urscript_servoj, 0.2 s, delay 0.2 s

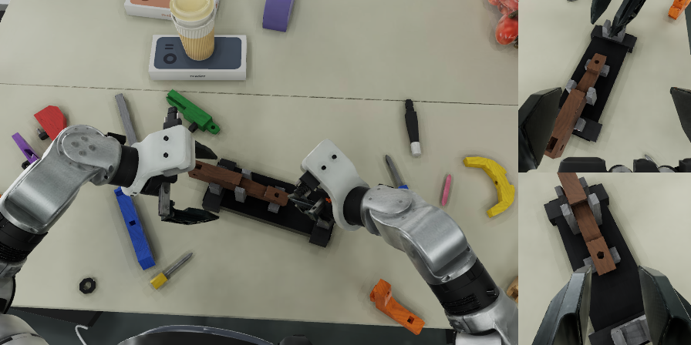R joints -42 -47 25 -18 51 64 18, 308 -44 93, 38 66 -65, 84 -54 -5, 31. L joints -39 62 -15 -20 -38 44 -61, 274 76 152, 16 -79 -59, -98 -20 0, 81. Camera 62 -18 683, 41 6 -91, 14 -99 0
servoj([-0.7372, -0.8156, 0.4321, -0.3055, 0.8972, 1.1239, 0.3142]) # right
rq_move(159) # right
servoj([-0.6789, 1.0737, -0.2620, -0.3416, -0.6554, 0.7706, -1.0630]) # left
rq_move(0) # left

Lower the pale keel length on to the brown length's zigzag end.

servoj([-0.4568, -0.9531, 0.0756, -0.4163, 1.0758, 1.1627, 0.2522]) # right
rq_move(155) # right
servoj([-0.7638, 1.0578, -0.2997, -0.2639, -0.6322, 0.7708, -1.1061]) # left
